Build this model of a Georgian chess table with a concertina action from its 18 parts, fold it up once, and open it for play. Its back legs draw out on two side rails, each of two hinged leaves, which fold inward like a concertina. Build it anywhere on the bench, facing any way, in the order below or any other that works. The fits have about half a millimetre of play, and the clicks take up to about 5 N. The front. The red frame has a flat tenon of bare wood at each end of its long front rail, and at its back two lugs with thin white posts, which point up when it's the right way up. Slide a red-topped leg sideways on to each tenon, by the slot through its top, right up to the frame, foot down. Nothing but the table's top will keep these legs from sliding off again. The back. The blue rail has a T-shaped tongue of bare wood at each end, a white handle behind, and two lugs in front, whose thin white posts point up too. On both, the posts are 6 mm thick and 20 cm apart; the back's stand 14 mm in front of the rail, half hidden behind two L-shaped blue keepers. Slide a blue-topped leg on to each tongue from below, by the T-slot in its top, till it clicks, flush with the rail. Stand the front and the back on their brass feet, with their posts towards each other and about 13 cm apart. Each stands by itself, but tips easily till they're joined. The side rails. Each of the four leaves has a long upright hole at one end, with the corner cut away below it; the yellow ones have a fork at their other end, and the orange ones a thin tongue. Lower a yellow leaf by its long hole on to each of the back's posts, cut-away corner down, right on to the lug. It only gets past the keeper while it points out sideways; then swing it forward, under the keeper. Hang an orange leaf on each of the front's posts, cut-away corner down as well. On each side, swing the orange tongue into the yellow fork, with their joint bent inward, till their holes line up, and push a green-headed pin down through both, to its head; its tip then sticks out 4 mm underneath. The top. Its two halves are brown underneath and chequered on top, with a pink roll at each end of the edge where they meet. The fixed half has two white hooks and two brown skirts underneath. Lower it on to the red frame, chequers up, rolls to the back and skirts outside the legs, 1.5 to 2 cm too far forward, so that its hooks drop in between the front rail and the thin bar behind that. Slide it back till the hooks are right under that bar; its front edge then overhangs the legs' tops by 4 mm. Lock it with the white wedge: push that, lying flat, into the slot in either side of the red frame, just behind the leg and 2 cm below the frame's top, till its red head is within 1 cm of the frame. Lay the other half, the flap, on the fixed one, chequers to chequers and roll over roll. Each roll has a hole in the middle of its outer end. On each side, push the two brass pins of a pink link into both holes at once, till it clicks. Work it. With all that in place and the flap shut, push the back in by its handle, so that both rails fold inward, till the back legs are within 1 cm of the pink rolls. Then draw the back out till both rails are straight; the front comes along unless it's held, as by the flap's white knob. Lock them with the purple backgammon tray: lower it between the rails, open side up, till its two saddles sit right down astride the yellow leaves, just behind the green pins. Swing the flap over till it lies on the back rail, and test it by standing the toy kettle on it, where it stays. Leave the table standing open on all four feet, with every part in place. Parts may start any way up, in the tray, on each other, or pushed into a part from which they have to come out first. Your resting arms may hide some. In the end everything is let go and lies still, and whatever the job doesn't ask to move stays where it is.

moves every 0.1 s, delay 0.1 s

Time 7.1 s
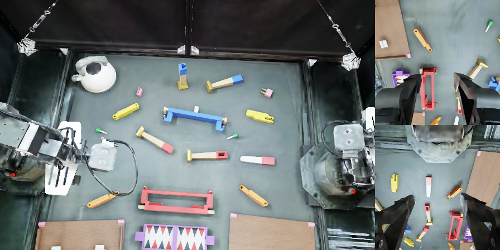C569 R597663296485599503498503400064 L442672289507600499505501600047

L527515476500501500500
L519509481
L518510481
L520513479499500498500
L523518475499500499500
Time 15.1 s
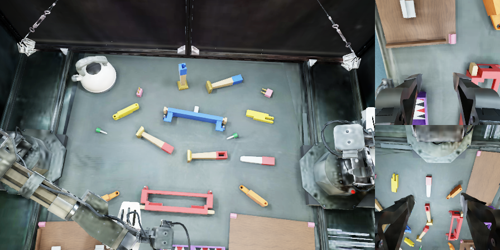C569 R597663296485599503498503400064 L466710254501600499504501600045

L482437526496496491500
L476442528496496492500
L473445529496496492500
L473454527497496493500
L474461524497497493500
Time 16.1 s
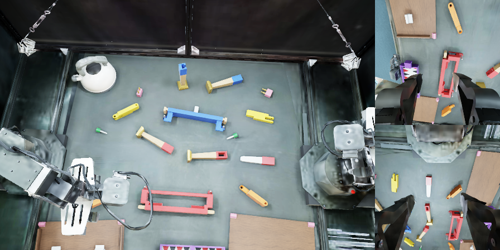C569 R597663296485599503498503400064 L453676269519598491498510599045

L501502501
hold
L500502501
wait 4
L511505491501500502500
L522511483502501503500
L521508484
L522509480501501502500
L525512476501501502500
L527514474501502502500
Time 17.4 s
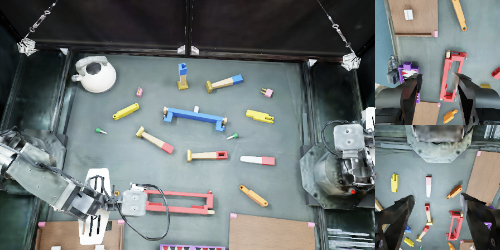C569 R597663296485599503498503400064 L460682264513599494498507600045

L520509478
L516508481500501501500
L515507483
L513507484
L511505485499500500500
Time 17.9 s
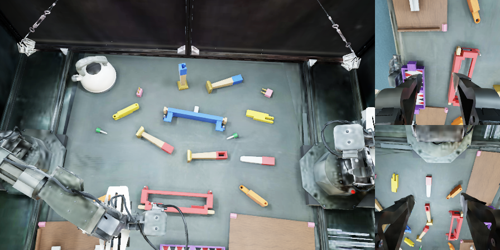C569 R597663296485599503498503400064 L467689257509600496500504600045

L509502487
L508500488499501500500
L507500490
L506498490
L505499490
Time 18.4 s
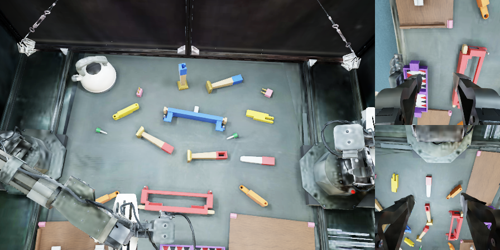C569 R597663296485599503498503400064 L470693254507600496500504600045

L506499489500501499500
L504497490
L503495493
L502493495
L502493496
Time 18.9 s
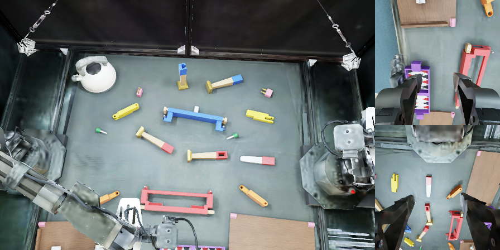C569 R597663296485599503498503400064 L471695252506600497501503600045

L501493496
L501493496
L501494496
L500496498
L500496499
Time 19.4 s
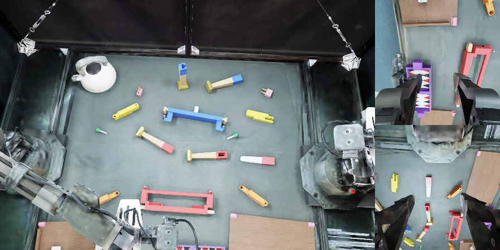C569 R597663296485599503498503400064 L472694252507600496501504600045

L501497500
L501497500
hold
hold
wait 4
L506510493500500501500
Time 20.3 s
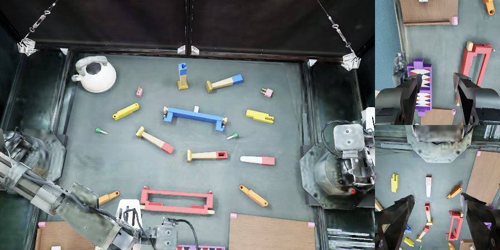C569 R597663296485599503498503400064 L472693251508600496501504600045

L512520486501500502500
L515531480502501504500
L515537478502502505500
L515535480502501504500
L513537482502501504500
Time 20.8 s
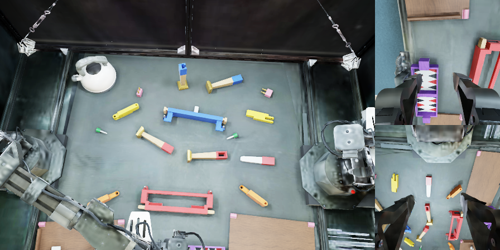C569 R597663296485599503498503400064 L477701245505600498502502600045

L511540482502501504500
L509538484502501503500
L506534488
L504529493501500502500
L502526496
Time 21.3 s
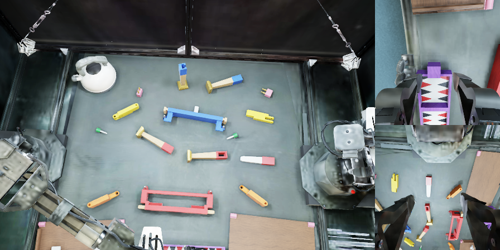C569 R597663296485599503498503400064 L481715238501600500503500600045

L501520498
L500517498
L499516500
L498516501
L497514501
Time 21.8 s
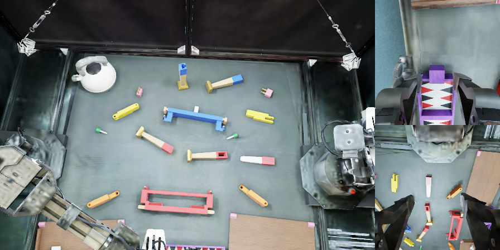C569 R597663296485599503498503400064 L482721237501600500503500600045

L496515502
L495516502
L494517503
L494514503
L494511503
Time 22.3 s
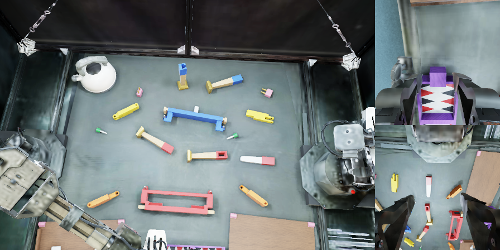C569 R597663296485599503498503400064 L482724237502600499503500600045

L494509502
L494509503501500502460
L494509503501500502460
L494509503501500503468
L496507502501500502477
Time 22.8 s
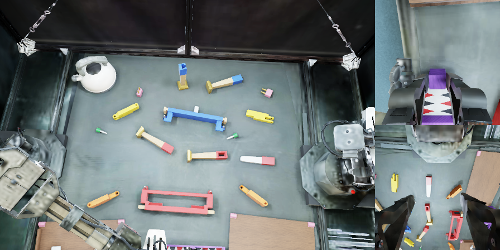C569 R597663296485599503498503400064 L482725237502600500503500600024

L496507502501500502477
L496507502501500502477
L496506502
L496506502
L497506502
L497506501
L497506501
L497506501
L496506502
L496506502
L497506501
L497506501
L497506502
L497506501
L497506501
L497497502
L496489502
L489481504502499501490
L485472504503498500490
L489481502501500498490
L495491499498502496490
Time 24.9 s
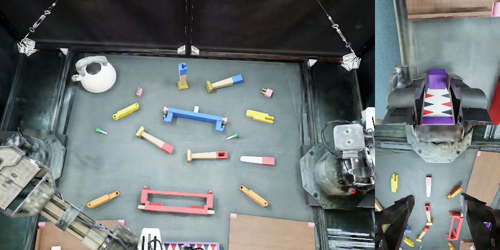C569 R597663296485599503498503400064 L477722239498600503502497600024

L500499498496502496490
L502497497496502496490
L504495498498501497490
L504496499498501497490
L503497499
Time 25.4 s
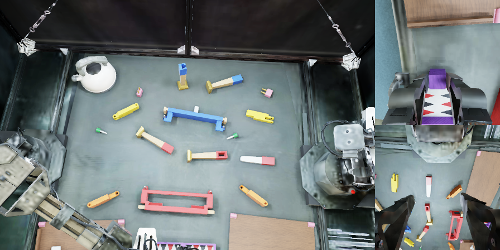C569 R597663296485599503498503400064 L476724239499600502503498600024

L503499499
L503502499
L503502498
L503502500
L502502500
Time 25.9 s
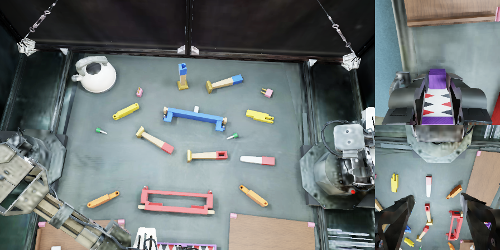C569 R597663296485599503498503400064 L476725238501600500504500600024

L502502499
L502502500
L502502500
L502502500
L502502500
L502502500
L502502500
L501502500
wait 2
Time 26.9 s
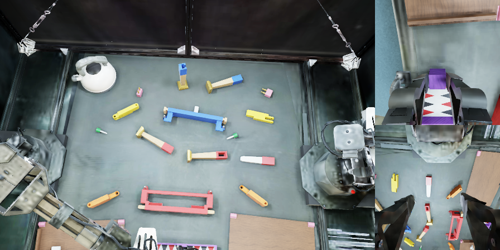C569 R597663296485599503498503400064 L476725238501600500504500600024

hold
L501501500500500500523
L501502500500500500523
L501501500500500500519
L501498500
L501497500
L501497500
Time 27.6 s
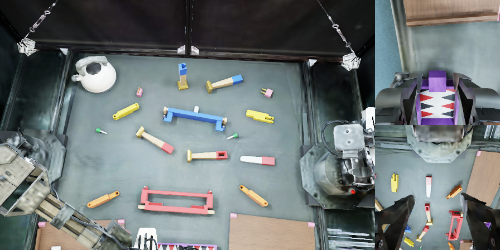C569 R597663296485599503498503400064 L476726238501600500504500600045

L501497500
L501488500
L501479500
L508468510
L517460519
L520469525499500498491
L520481525499499498491
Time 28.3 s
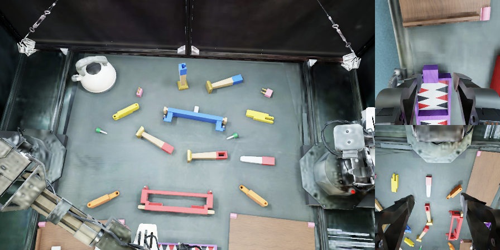C569 R597663296485599503498503400064 L477719242499600502506498600044

L516490520499499498494
L513491515
L511491512
L510492510
L509492509
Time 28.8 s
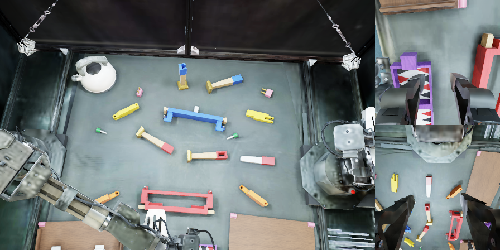C569 R597663296485599503498503400064 L481717250499600502505498600037

L508493509
L508492509
L509492509499500498500
L507492506
L506492504
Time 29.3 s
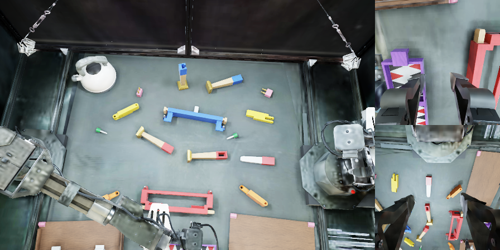C569 R597663296485599503498503400064 L483717253499600501506499600037

L505493502
L505493500
L504493500
L505493500
L505493500
L504494501
L501497500
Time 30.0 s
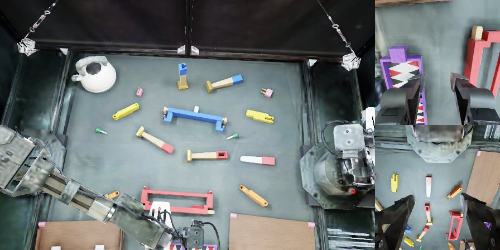C569 R597663296485599503498503400064 L484716254500600501506499600037

hold
hold
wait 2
L504501512
L509501524
L512505536
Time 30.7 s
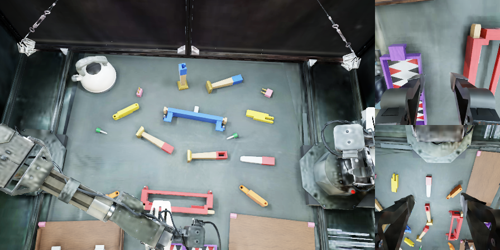C569 R597663296485599503498503400064 L485715255500600501507499600037

L512510539500500501500
L509512535
L503519523
L498525513
L496529507500500503500
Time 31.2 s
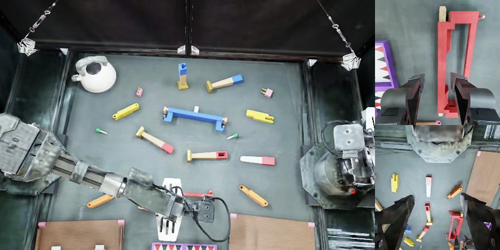C569 R597663296485599503498503400064 L492716268503600500506500600037

L495525504501500503500
L495523503501500503500
L494521503501500504500
L494521503501500504500
L493518503501500503500
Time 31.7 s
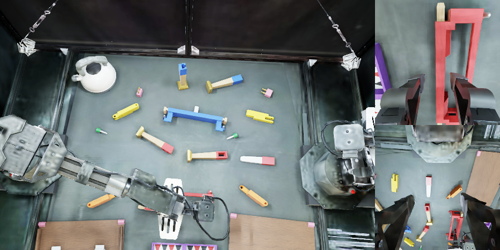C569 R597663296485599503498503400064 L492722269502600500507500600037

L494518503
L494518503501500503500
L493519503501500503500
L493517503501500503500
L494514503501500503500
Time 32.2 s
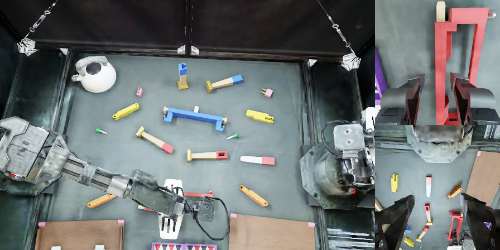C569 R597663296485599503498503400064 L492725269503600499507500600037

L494512503501500504500
L493512503501500504463
L493511503501500503463
L495510503501499503477
L494510501500500503487
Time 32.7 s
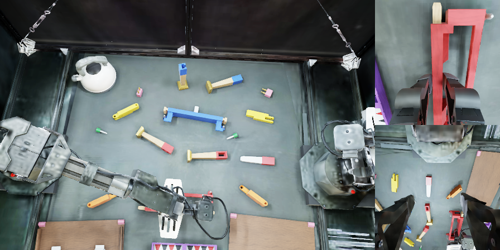C569 R597663296485599503498503400064 L492726269502600500507500600014

L495509501500500502487
L495509501501500503487
L495509502
L495509502
L495509501
L495509501
L495509501
L495509501
L495509501
L495509501
L495509501
L495509501
L495509501
L495509501
L495509501
L495500501
L495491501
L494479493496498503490
L496466484491495502490
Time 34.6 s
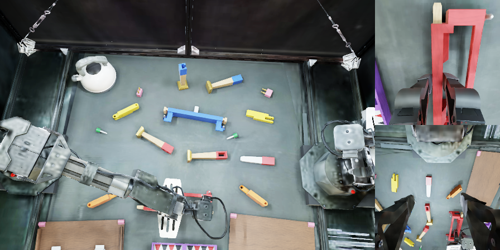C569 R597663296485599503498503400064 L490726270499600500507500600014

L498457473485493501490
L500455468481492500490
L500455465479492501490
L500455464479493501490
L500452463479494501490
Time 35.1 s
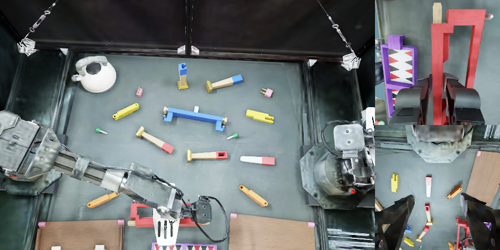C569 R597663296485599503498503400064 L487713258493597478496522597014

L500450463478494500490
L500445464477495500490
L500443466477496500490
L499440468477497500490
L498438469477498500490
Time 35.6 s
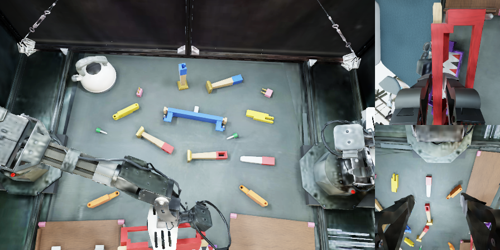C569 R597663296485599503498503400064 L485695243491585449486550585014

L498440473478498499490
L497444477480499499490
L499460486487499498490
L501475493493500497490
L501485497497500497490
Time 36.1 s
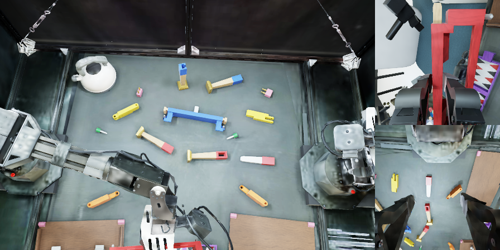C569 R597663296485599503498503400064 L483678234490570429482568571014

L502487498498500497490
L502487499498500497490
L502487499498500498490
L501490499
L501494499
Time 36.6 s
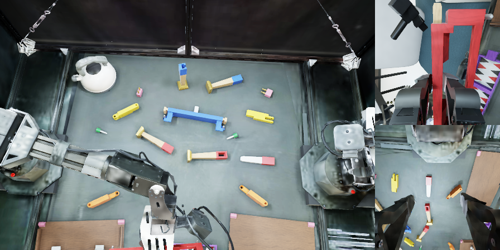C569 R597663296485599503498503400064 L484675234491569428483570569014

L501497500
hold
hold
hold
hold
R485501500500499500475
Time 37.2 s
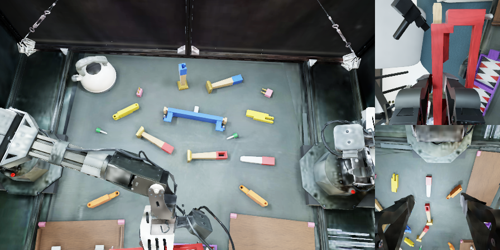C569 R597663296485599503498503400064 L484674234492569428484570569014

R470503501500499499475
R471503501500499499486
R469504501
R464505501499498500500
R458507502
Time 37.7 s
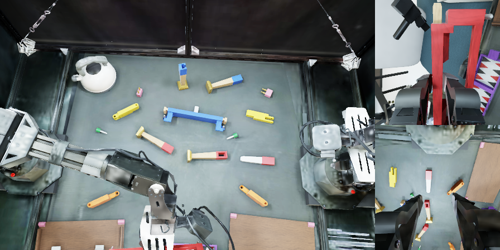C569 R586664297486599503499503400040 L484674234492569428483570569014

R468505502
R469507502500499500500
R466510502
R463512503
R470509503500499501500
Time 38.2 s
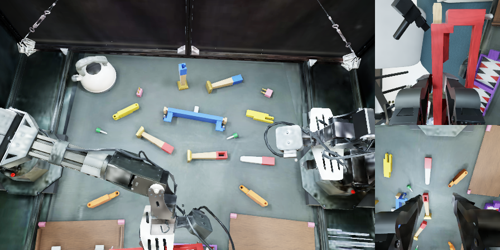C569 R572669298489599503500503400040 L484674234492569428483570569014

R475508503
R478507503500499501500
R480507503
R483505502
R486503502
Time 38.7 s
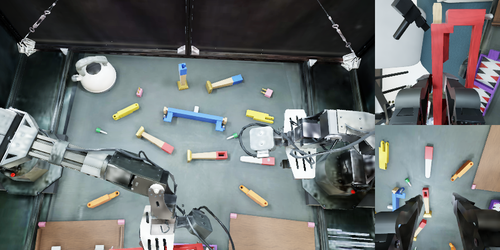C569 R562674300491600503501503400040 L484674234492569428483570569014

R489501501
R490499501499499502500
R491499501
R491499501
R491499500
